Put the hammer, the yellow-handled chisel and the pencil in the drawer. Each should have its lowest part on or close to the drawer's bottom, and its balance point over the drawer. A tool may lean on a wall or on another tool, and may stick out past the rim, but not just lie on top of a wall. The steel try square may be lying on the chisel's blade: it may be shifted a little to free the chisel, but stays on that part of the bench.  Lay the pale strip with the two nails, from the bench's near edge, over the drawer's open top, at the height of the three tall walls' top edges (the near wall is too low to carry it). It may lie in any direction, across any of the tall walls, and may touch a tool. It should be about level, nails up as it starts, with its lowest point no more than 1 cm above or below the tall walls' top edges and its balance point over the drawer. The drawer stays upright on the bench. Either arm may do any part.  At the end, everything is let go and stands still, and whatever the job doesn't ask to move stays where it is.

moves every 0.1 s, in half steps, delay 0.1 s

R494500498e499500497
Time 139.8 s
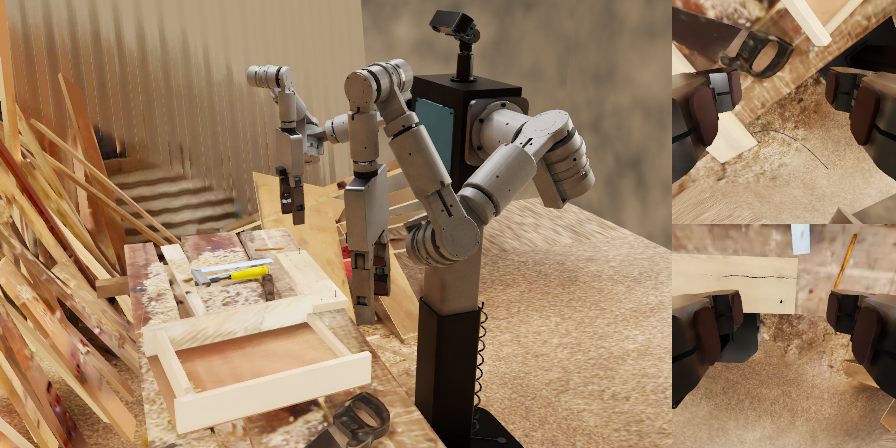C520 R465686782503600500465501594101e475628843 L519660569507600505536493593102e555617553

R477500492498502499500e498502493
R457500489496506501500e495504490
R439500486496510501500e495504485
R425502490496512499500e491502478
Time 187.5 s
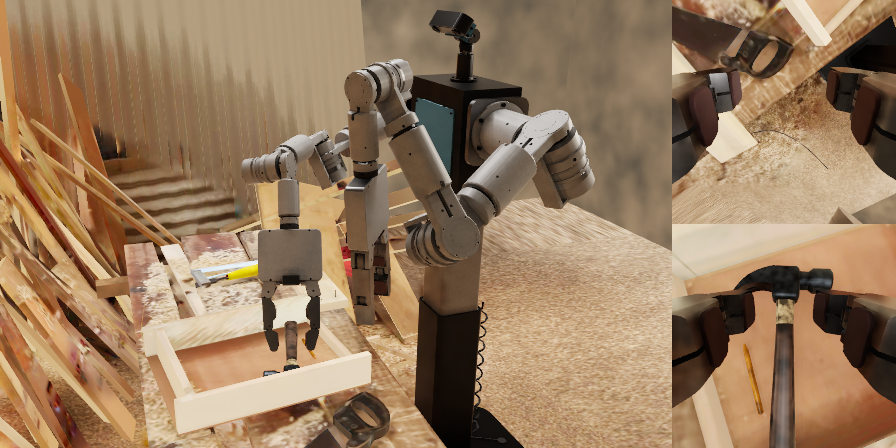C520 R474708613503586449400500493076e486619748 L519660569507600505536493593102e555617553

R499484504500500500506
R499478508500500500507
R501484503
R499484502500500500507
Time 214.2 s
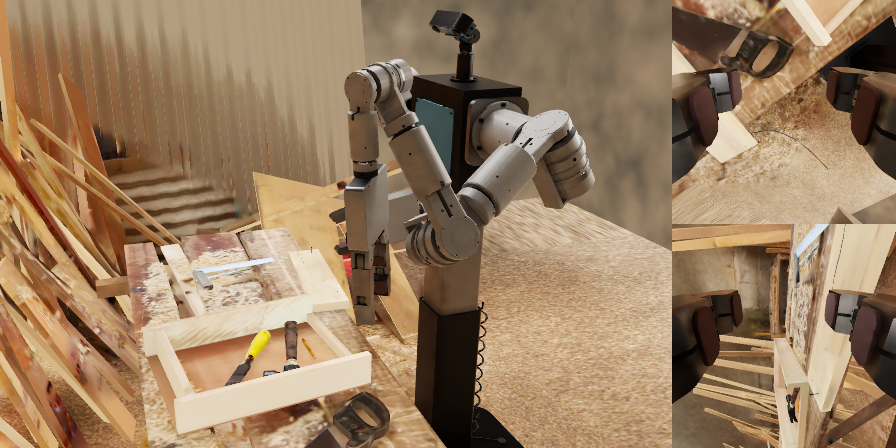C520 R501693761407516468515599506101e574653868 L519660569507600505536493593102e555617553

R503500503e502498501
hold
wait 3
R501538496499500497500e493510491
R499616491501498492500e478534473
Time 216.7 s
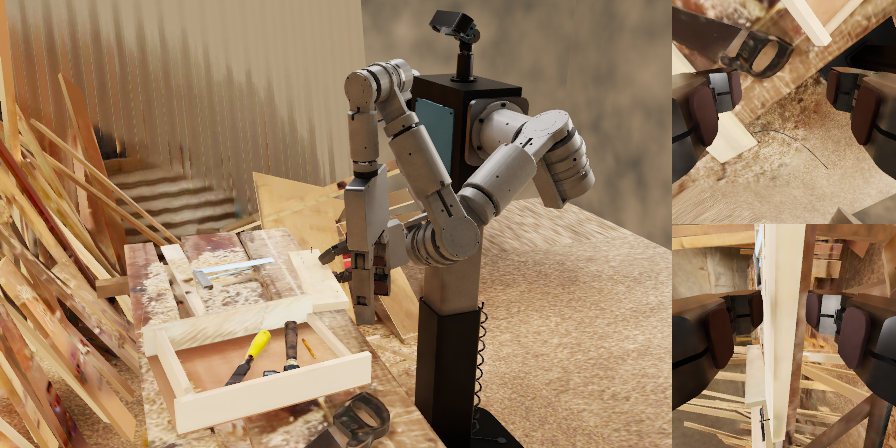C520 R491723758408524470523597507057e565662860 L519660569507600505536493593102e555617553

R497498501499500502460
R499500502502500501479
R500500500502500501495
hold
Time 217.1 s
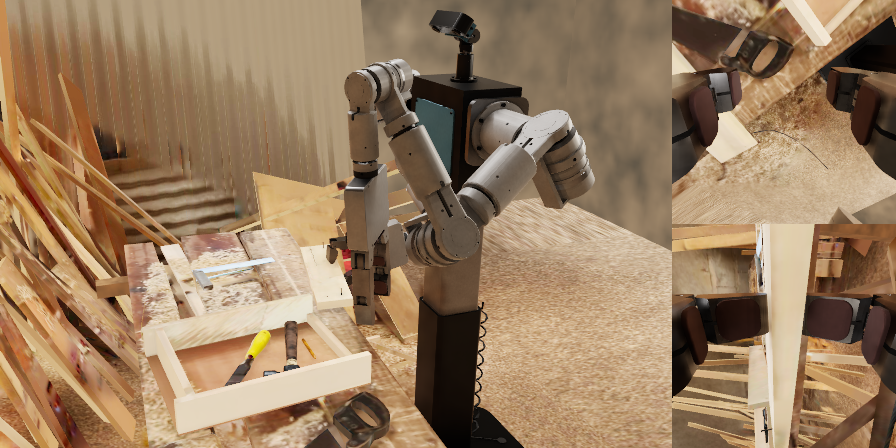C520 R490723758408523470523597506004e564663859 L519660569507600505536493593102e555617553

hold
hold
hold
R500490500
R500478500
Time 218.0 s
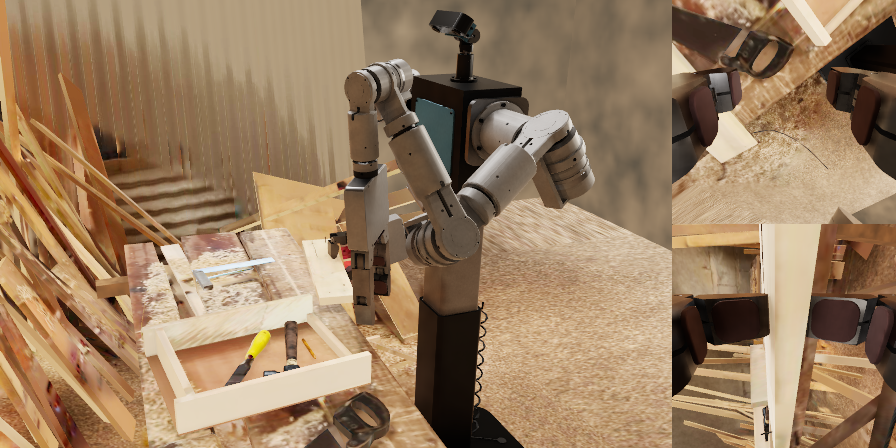C520 R491717758408524470522597508004e565661861 L519660569507600505536493593102e555617553

R499472502500500506498
R500474500500500506498
R500474500500500506498
R500474500500500506498
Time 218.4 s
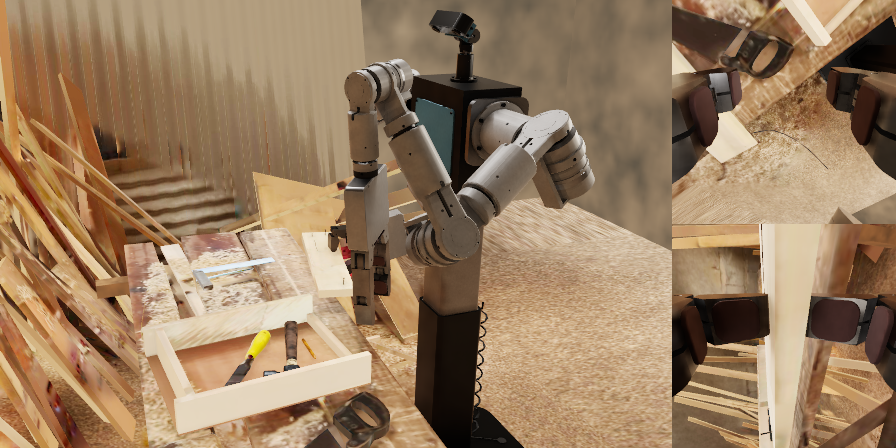C520 R490711758407519470517598509004e565661861 L519660569507600505536493593102e555617553

R501474498498502506498
R501474498498502506498
R500474500500500506498
R500474500500500506498
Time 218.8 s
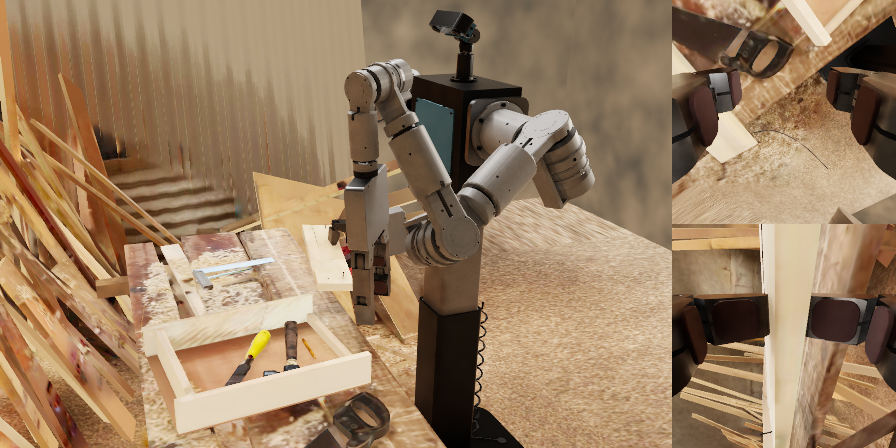C520 R490705758405514471512599510004e566661861 L519660569507600505536493593102e555617553

R500474500500500506498
R500474500500500506498
R500486500
hold
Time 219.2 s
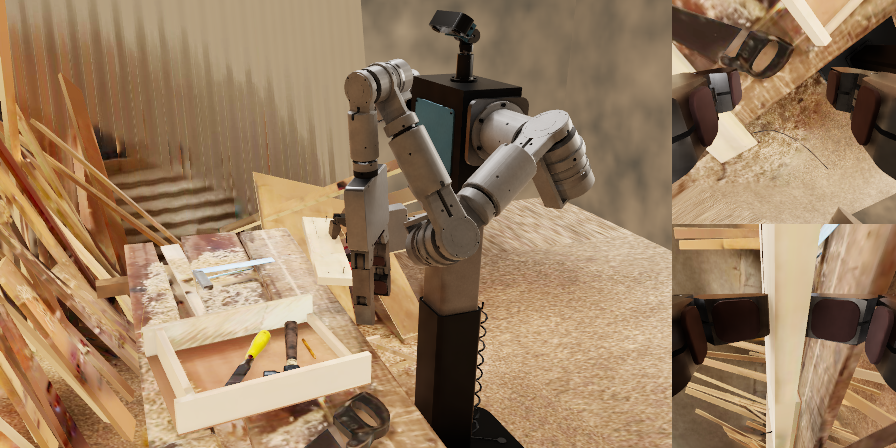C520 R490700758405510471507599511004e566661861 L519660569507600505536493593102e555617553

hold
hold
R498500495e497504497
R491500478494500498498e486514484
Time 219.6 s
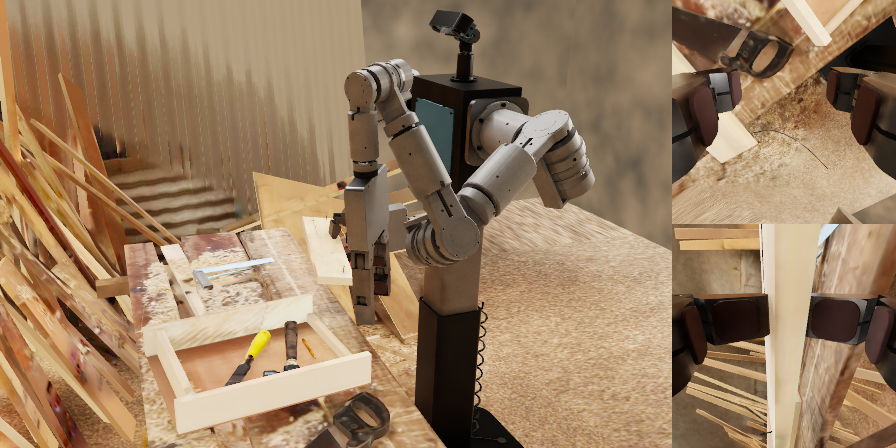C520 R490700758405510471507599511004e565662860 L519660569507600505536493593102e555617553

R481500453488498498498e472526471
R473496428484496496498e458536457
R470492406482494496498e442544443
R468486384481490495498e428546429
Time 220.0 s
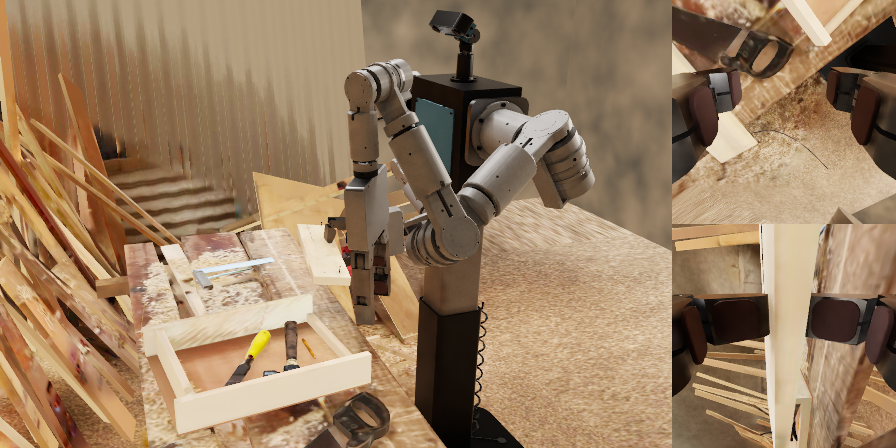C520 R486701747406510468510599502004e558667853 L519660569507600505536493593102e555617553

R468478365479486494498e412544419
R474470350478482496498e402538407
R482462338481478500498e393528397
R490456335485476501498e384514392
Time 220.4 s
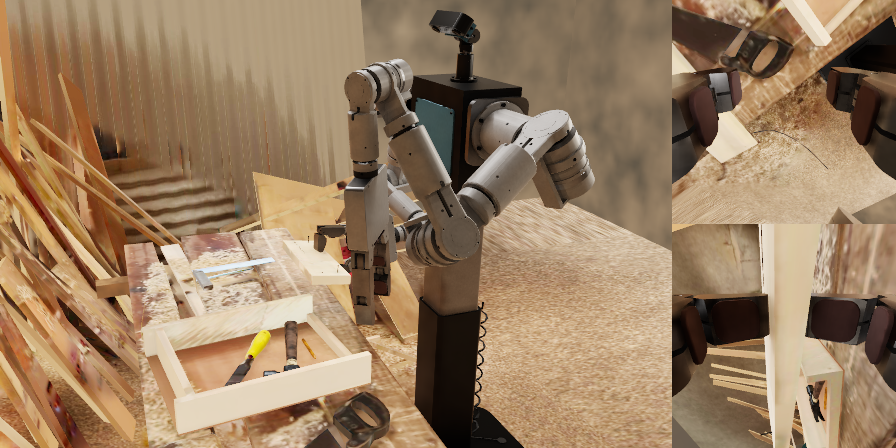C520 R480697717411509456515598489004e539675835 L519660569507600505536493593102e555617553

R501450334489472502498e381498389
R511450340494470504498e380480391
R517454353497470508498e384466392
R520460369500470511498e392452399
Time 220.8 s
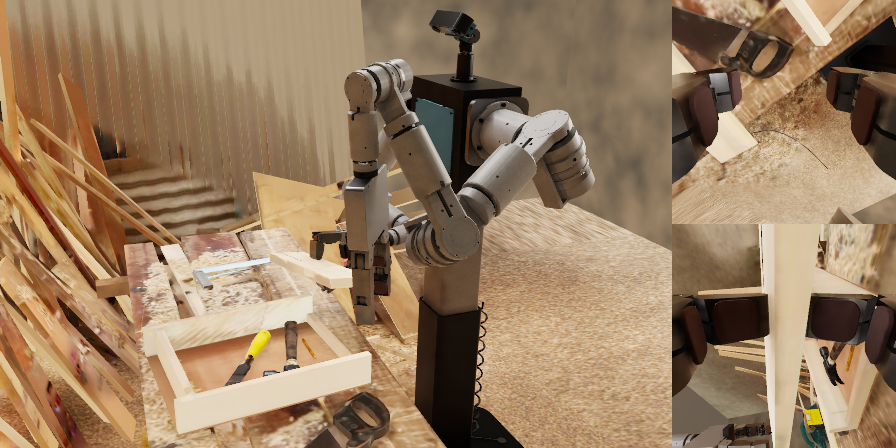C520 R481689683421505438517598487004e515674812 L519660569507600505536493593102e555617553

R520468386506472513498e402442407
R517476406510476514498e414436414
R515484424512480515498e428436423
R509490441510482514498e442440436
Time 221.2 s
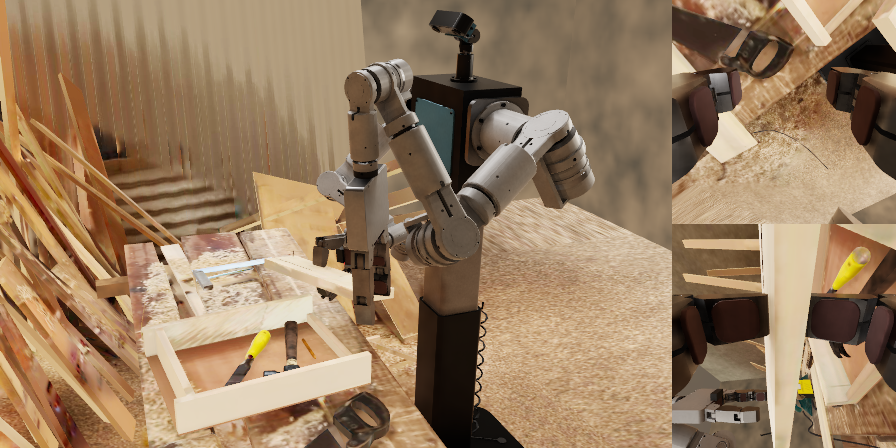C520 R485685660434503425510599496004e495662793 L519660569507600505536493593102e555617553

R503492456508486513498e456446452
R497496473507492511498e471460464
R499496485504496506498e484476479
R500498494e494492494
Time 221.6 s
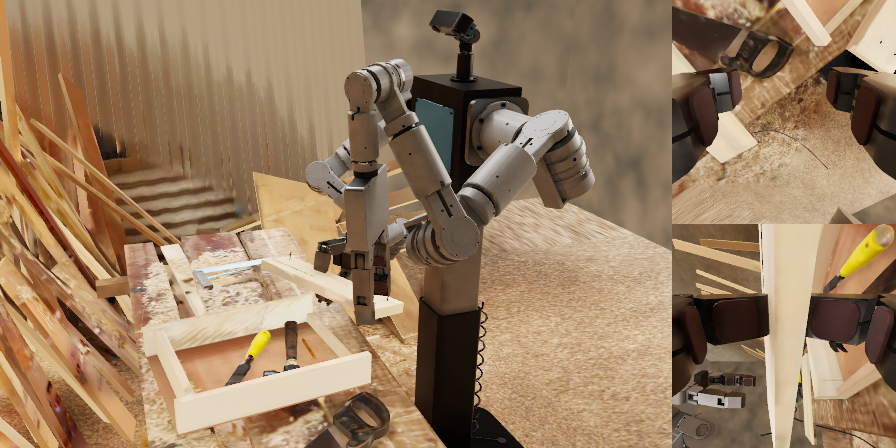C520 R485684652441503420502600503004e487653783 L519660569507600505536493593102e555617553

hold
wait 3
R486510491505502498497e499500502
R457538467516508491497e502500501
R432562448526512482497e506504500
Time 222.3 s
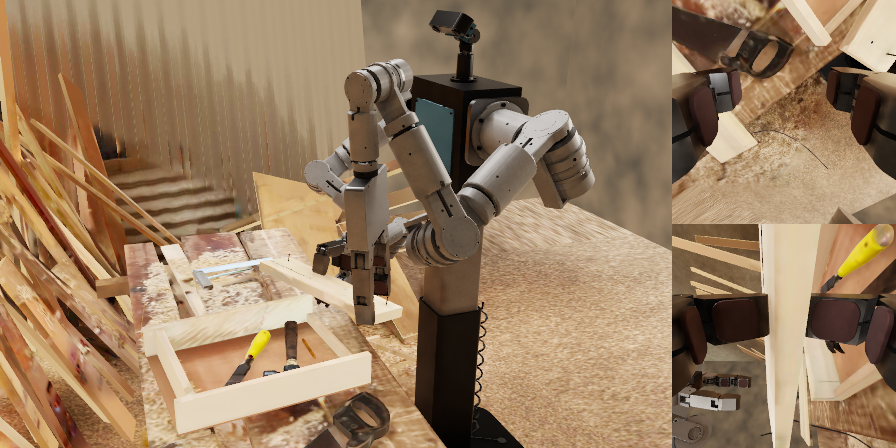C520 R483687650440508420503600507004e486652783 L519660569507600505536493593102e555617553

R431570443528510476497e508506501
R447556453522506474497e508506503
R471532468512504479497e506504502
R490508488503502492497e503502499
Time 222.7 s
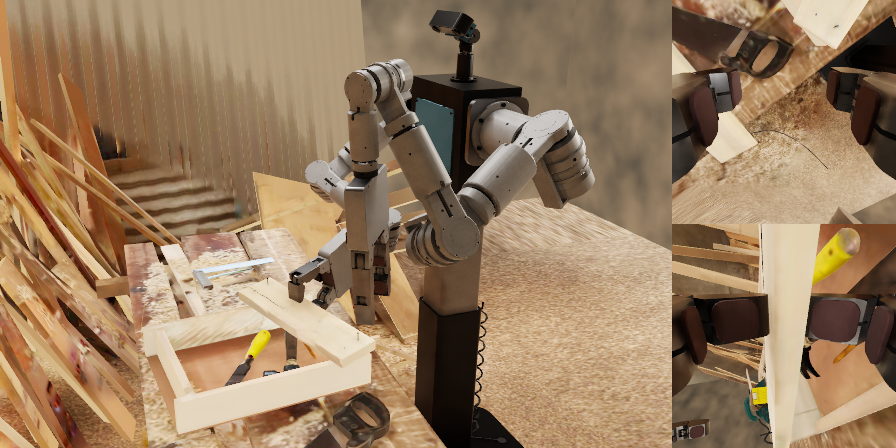C520 R470700639439532428521595525004e488653783 L519660569507600505536493593102e555617553

hold
hold
hold
hold
